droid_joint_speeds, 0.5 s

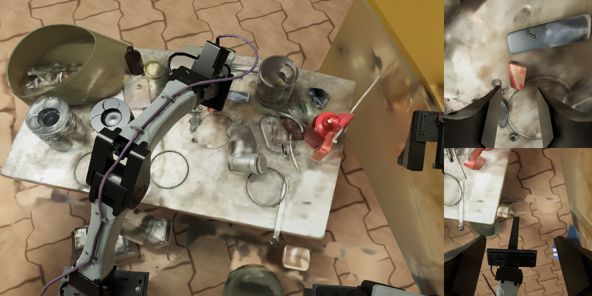R joints -10 86 109 -88 -6 -9, 274 -344 305, 44 3 -90, 2 -100 -3, 87. L joints -25 135 115 -38 -3 -5, 508 81 57, 50 -17 -85, -32 -95 0, 43. Camera 45 36 888, 36 1 -93, 7 -100 2

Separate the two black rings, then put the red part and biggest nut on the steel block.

[0.00, 0.00, 0.00, 0.00, 0.00, 0.00, 0.00, 0.00, 0.02, -0.02, 0.05, 0.00, 0.01, 0.51]
